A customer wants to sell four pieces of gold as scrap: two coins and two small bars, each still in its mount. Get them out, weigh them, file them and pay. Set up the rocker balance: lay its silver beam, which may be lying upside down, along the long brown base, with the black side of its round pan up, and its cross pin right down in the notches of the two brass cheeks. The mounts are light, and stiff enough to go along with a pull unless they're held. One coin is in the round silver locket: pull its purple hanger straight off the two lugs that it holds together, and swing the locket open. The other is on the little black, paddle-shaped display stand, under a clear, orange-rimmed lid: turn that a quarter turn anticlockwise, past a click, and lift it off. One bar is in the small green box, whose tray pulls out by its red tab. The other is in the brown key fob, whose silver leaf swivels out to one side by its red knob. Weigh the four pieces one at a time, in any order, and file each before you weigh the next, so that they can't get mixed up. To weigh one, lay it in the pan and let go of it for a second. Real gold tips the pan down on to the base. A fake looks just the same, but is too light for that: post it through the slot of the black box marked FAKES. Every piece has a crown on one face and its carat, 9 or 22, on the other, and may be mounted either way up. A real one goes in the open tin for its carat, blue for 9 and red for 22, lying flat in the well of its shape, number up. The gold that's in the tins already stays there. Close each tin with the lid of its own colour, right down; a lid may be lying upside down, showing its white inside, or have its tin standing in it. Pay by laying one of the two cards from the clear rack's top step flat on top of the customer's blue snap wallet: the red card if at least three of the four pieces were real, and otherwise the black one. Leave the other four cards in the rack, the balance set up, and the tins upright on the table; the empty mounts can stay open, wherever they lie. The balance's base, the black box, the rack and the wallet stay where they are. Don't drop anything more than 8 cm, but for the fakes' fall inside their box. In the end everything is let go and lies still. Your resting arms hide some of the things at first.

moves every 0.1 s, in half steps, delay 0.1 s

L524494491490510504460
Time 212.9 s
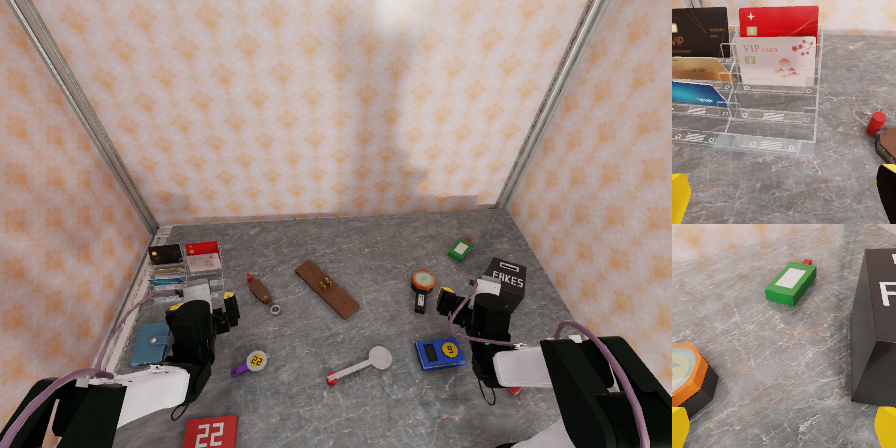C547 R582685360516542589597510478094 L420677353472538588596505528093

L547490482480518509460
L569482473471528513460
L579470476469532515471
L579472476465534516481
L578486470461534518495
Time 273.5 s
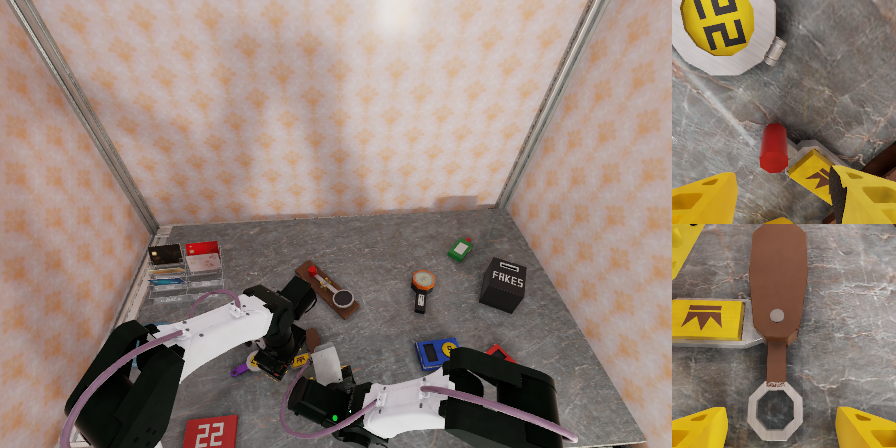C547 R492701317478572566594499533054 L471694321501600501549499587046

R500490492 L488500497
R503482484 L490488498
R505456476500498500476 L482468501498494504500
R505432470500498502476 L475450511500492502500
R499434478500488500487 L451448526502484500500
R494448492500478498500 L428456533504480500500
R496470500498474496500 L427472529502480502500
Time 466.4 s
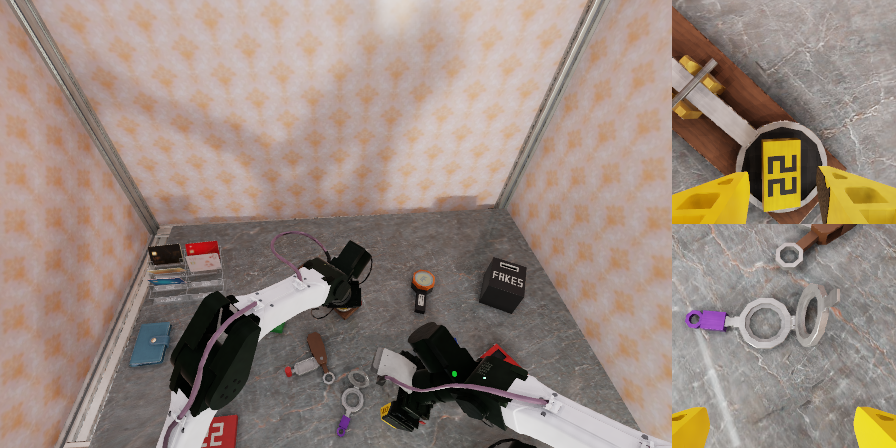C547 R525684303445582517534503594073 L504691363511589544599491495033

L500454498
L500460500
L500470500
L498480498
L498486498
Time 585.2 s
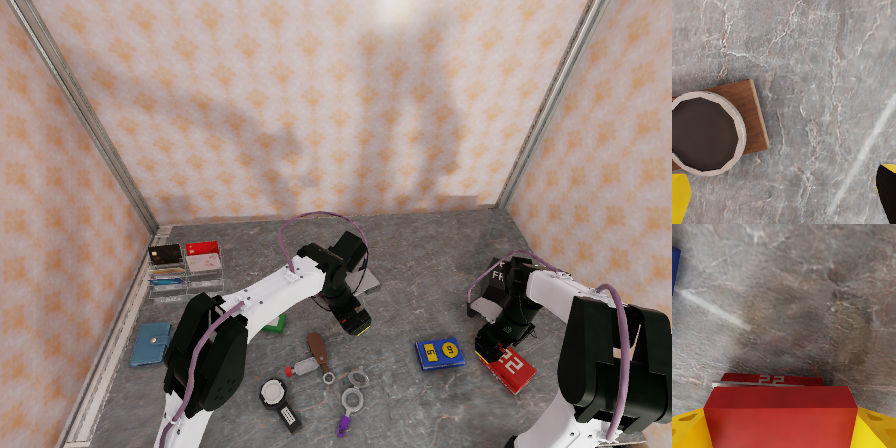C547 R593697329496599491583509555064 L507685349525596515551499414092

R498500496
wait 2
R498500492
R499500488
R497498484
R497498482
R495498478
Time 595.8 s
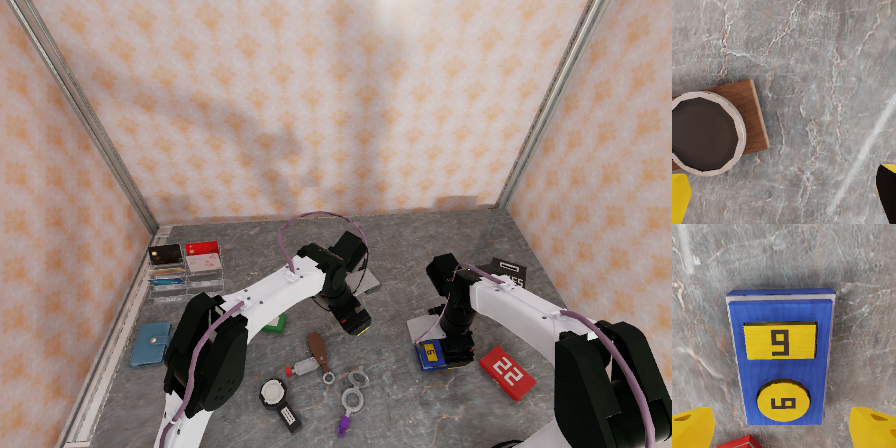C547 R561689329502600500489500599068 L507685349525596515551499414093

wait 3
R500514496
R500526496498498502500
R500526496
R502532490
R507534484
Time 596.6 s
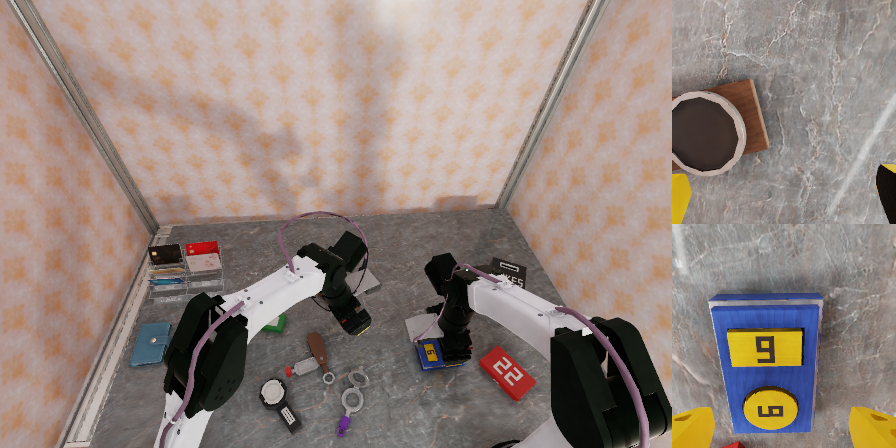C547 R560690331501600502488498599068 L507685349525596515551499414093

R507534482494500502500
R507532484494500502500
R505532486
R505530484
R505530482494502502500
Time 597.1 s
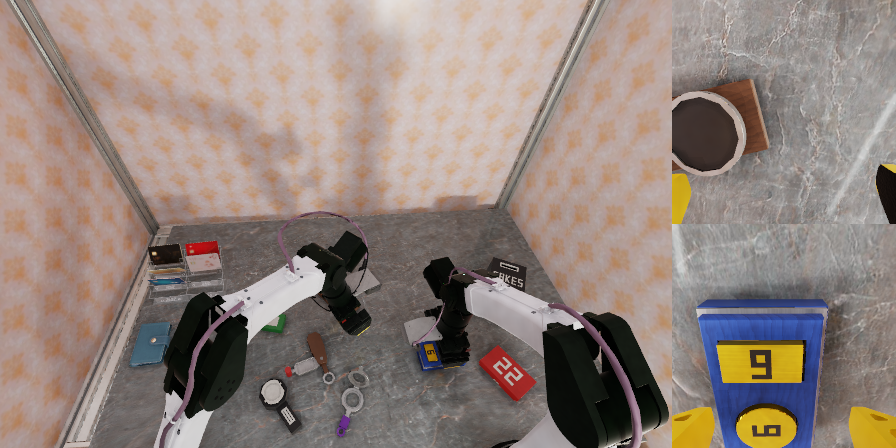C547 R560694331502600502486498599068 L507685349525596515551499414093

R507528482494502502500
R507524482494502502500
R507520482494502502500
R505516482494502502500
R505514480494502502500
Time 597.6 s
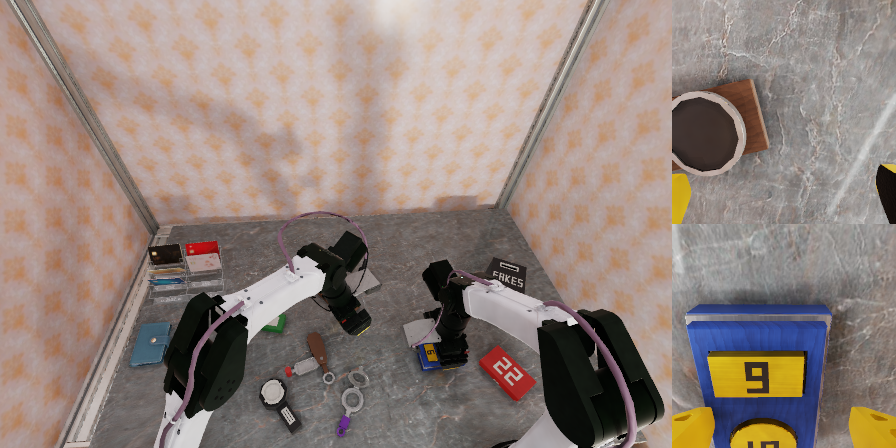C547 R560696331501600502486498599068 L507685349525596515551499414093

R505514478494502502500
R505512482494502502500
R505512482494502502500
R505510482494502502500
R503512482494502502500
R503512482494502500500
R505512482494502500500
R505510482494502500500
R505510482494502500500
R505512482494502500500
R505512482494502500500
R505510482494502500500
R505510482494502500500
R505510482494502500500
R505510482494502500500
R505512482494502500500
R503498482494502500500
R503486482494502500500
R503472482494502500500
R503460482494502500500
R503452482494502500500
R500442494
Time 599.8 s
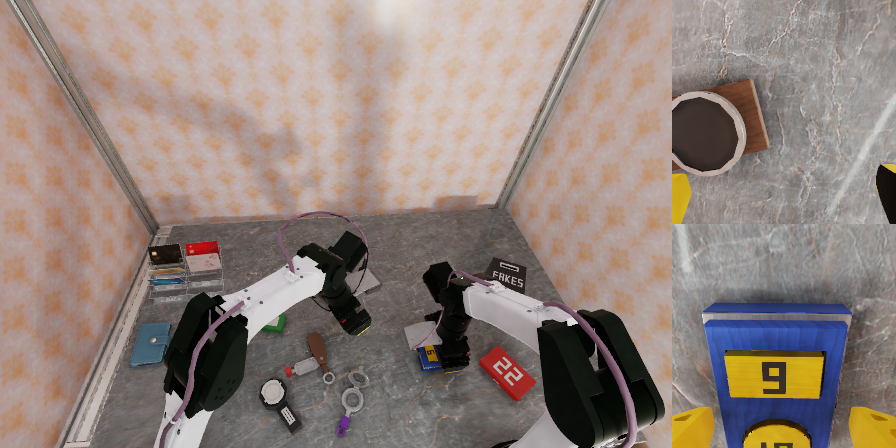C547 R561696328503600498486503599068 L507685349525596515551499414093

R498446504
R498454504506502504500
R498464502
R498466502
R498468504
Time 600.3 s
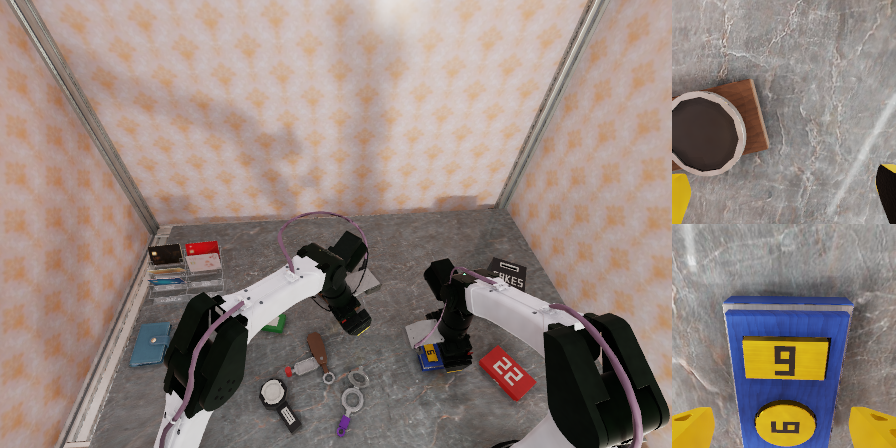C547 R561693328502600498486503599068 L507685349525596515551499414093

R498468504
R498472506
R500482504
R502494500
hold
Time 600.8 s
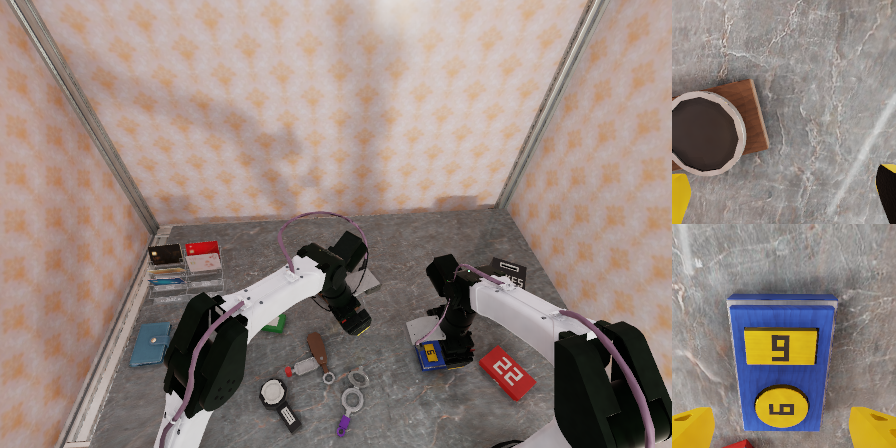C547 R561689328501600500486500599068 L507685349525596515551499414093

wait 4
R500512502
R500524502
R500524502
R500534502
R502540498
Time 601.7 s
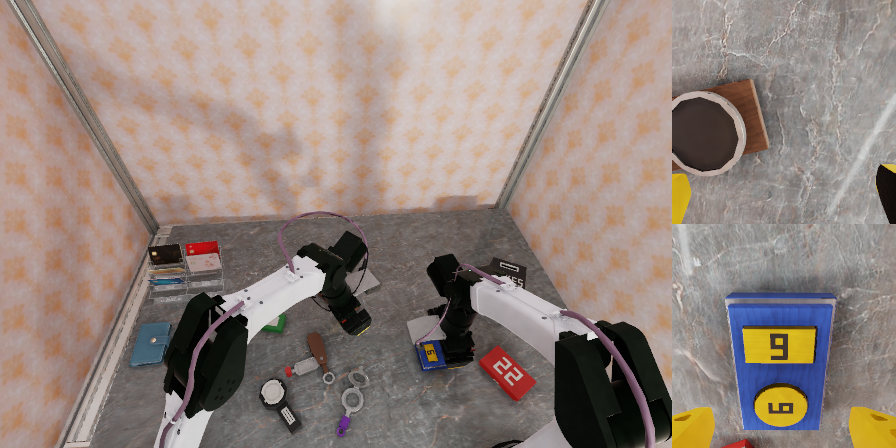C547 R561689329500600501487499599068 L507685349525596515551499414093

R502544496498502500500
R502544494
R502546496
R502544494
R502544494
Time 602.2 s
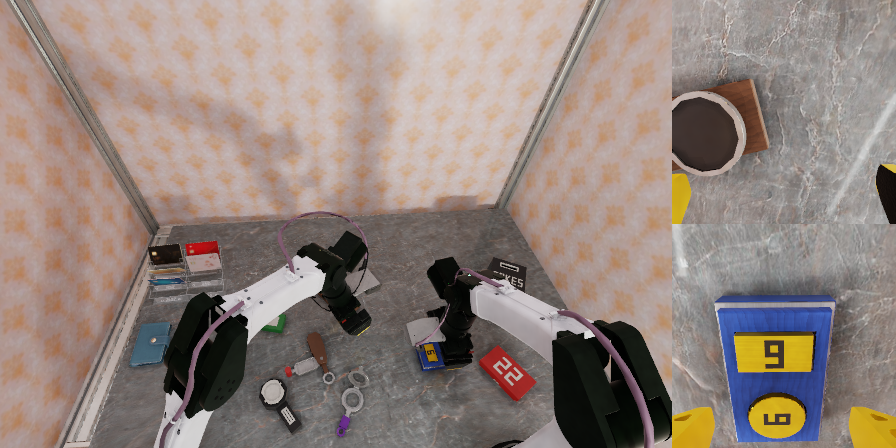C547 R561692329500600502487498599068 L507685349525596515551499414093

R500544494
R500540492494500500500
R502536492494500500500
R502532490494500498500
R502532490494500498500
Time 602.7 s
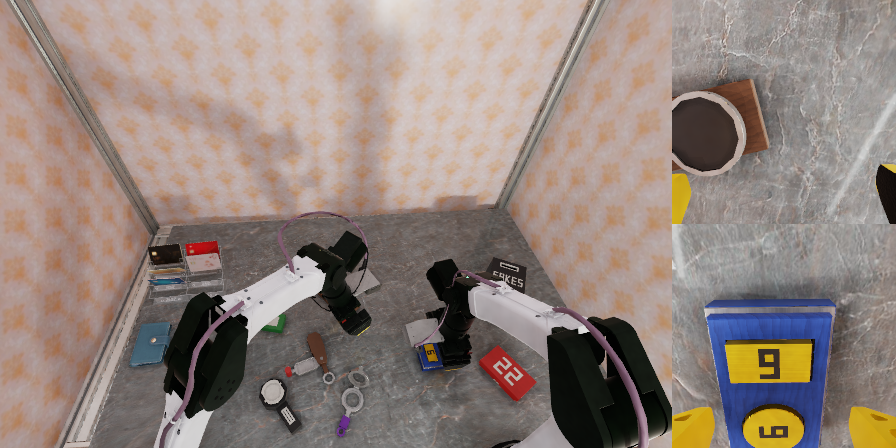C547 R561694330499600503487497599068 L507685349525596515551499414093

R502532490494500498500
R503532488494500498500
R502526490
R500514496
R498504502
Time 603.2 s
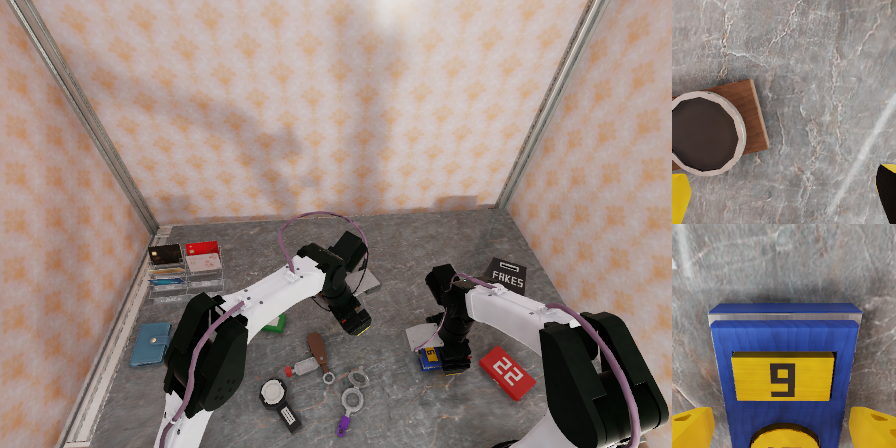C547 R561697328500600500487500599068 L507685349525596515551499414093

hold
hold
hold
hold
R502502498498502500481
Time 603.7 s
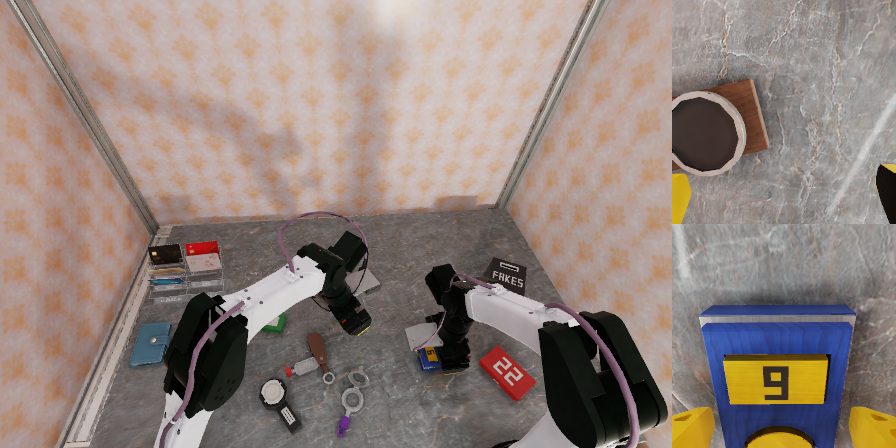C547 R561697329500600500487500599068 L507685349525596515551499414093

R502500498498502500481
R502500498498500500489
R500500498500500500491
R500500498500500500491
R500500498500500500491
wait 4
R500492500
R500482498
R500470498
R500458498
R500448500
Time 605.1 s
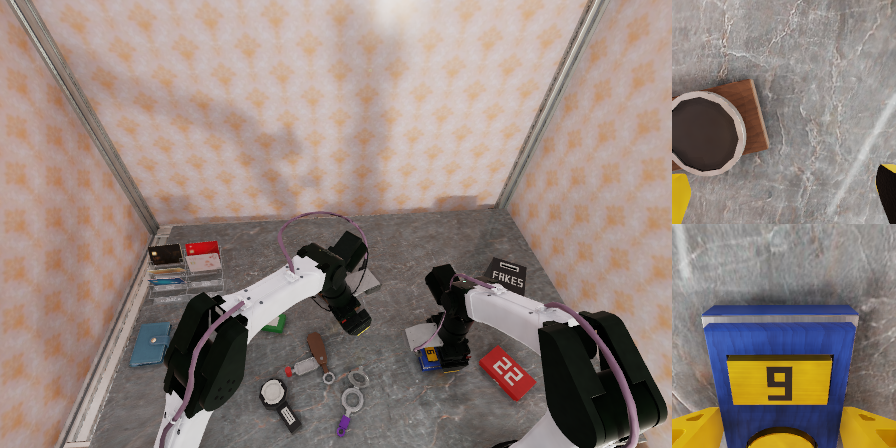C547 R561698328500600500487500599058 L507685349525596515551499414093

R500436502
R496418500
R492406496508500502490
R486416467508500502490
R479436441508500500490
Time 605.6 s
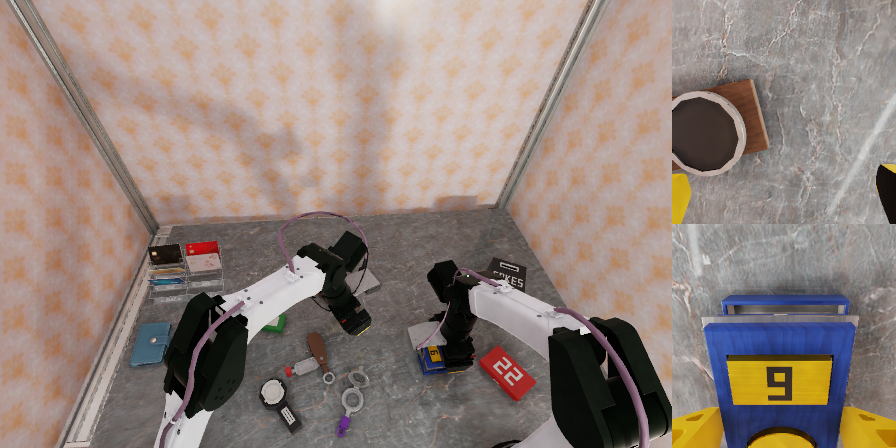C547 R561690325501600498489502599058 L507685349525596515551499414093

R479456443
R483478429
R488488425
R489488439
R485488439
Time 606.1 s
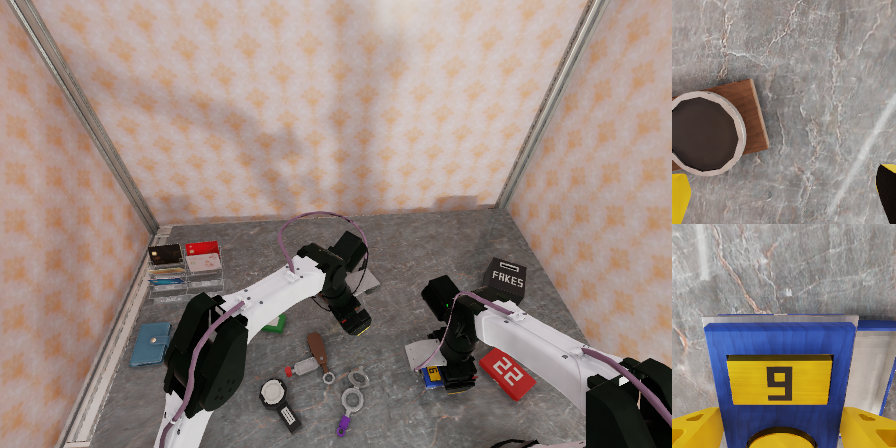C547 R557689311501600497486503599058 L507685349525596515551499414093

R483494439506504500490
R484494449
R486498455506504502490
R486502463508506502490
R486506459508504502490
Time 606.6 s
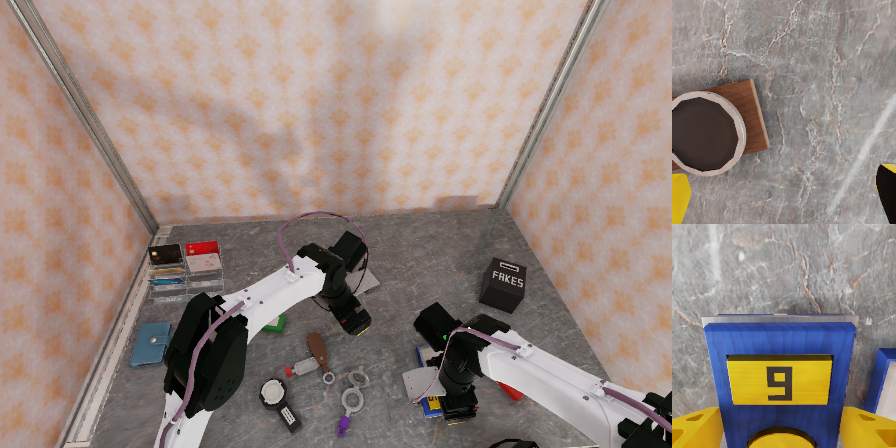C547 R555692299502600496487504599058 L507685349525596515551499414093

R487498479508504504490
R486500495510506504490
R484502505512504507490
R484508501512502507490
R486504503510500506490
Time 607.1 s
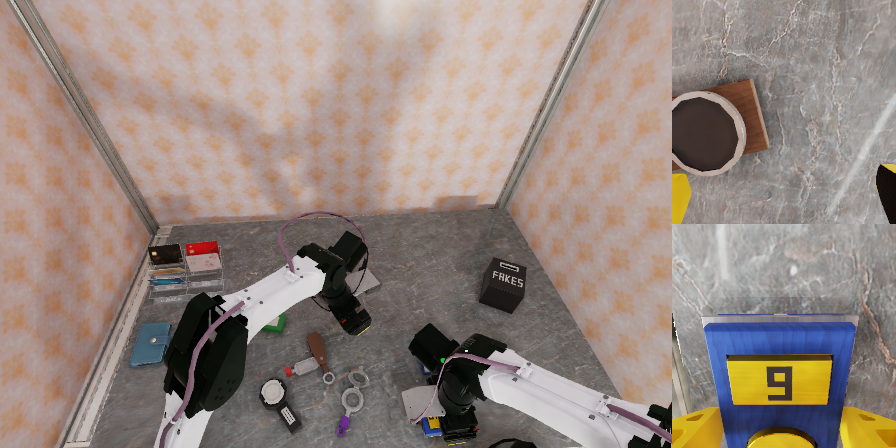C547 R555696293504600495488506599058 L507685349525596515551499414093

R484498507512500507490
R483498513512500507490
R485500515512500507490
R487504515510500506490
R487502515510498504490
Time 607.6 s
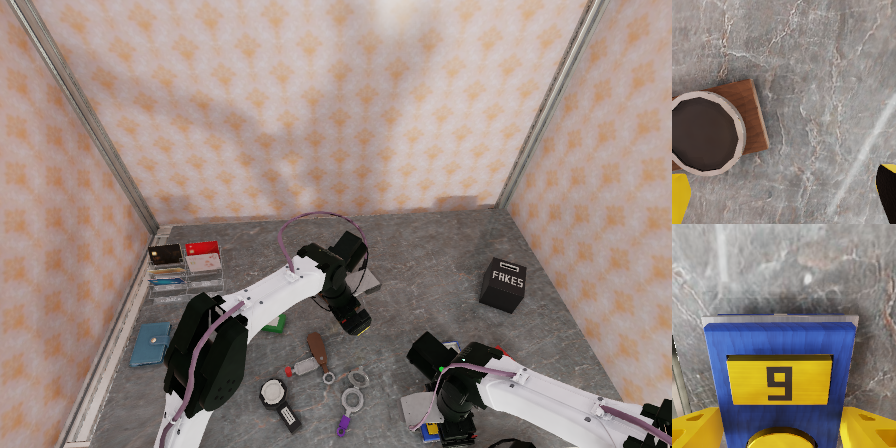C547 R554698292503600495489505599058 L507685349525596515551499414093

R489502516510498504490
R489502514508498504490
R489502514508498504490
R489502514508498504490
R489502514508498504490
R489500514508498504490
R489500514508498504490
R489500514508498504490
R489500514508498504490
R489500514508498504490
R489500514508498504490
R489500514508498504490
R489500514508498504490
R494500508508498504490
R498500500510498504490
R500500500508498504526
R498500502506498504526
R496496506504498504518
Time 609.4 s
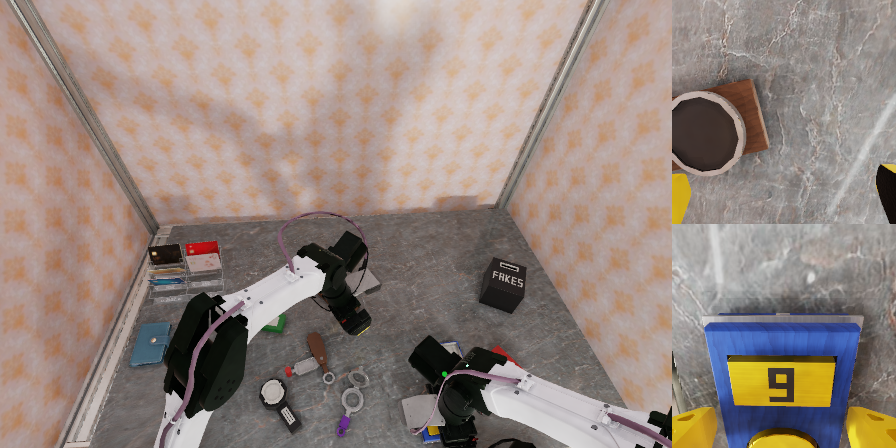C547 R555699291502600498489503599082 L507685349525596515551499414093

R494492510506498504500
R494492506
R496492506
R496486506
R496480504
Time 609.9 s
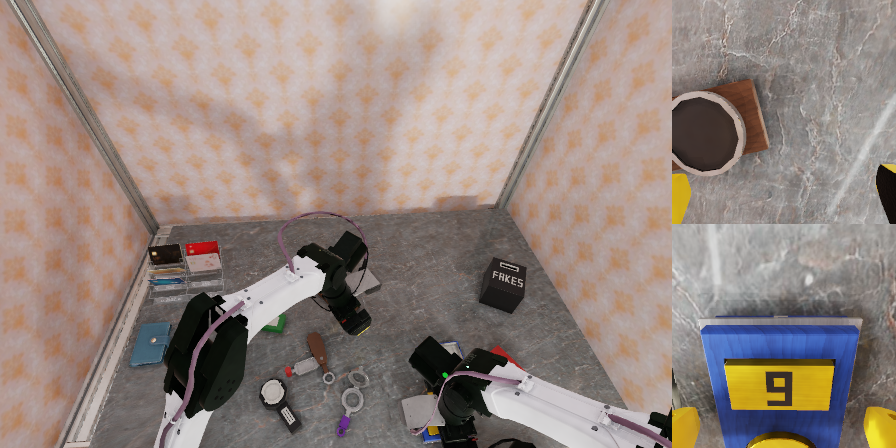C547 R554699292501600499489501599083 L507685349525596515551499414093

R498474502
R498468502
R498460502 L523490489500506496486
R498454502 L545480480502512490486
R508448502498502498500 L568476469507518482492
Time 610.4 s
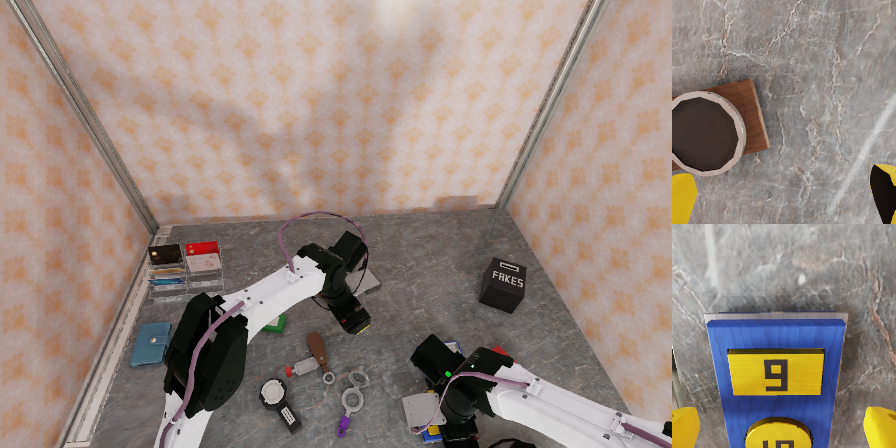C547 R554695293500600501489499599083 L507685349525596514551499414079

R518446501498506498500 L590472462509522474500
R524448499498508498500 L596470463509524470500
R538452500496518498500 L596474461510524468500
R550456500496524498500 L598474463510524464500
R556458503496526498500 L598478463512526465500
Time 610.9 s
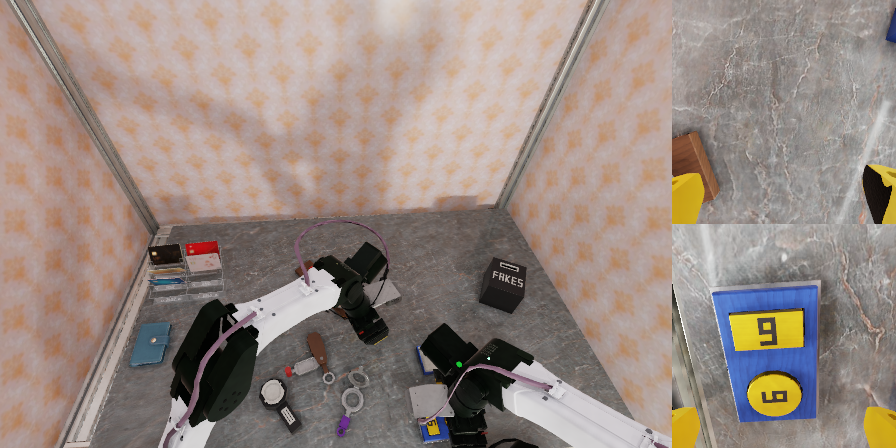C547 R558688294500600502500498600083 L522686342536592514540498408079

R556458501496526498500 L602480461512526463500
R556458503496526498500 L606482461512528461500
R554460503496524500500 L602486465512526463500
R560458503496528500500 L602496465512526463500
R566454501496530500500 L600512465512526465500
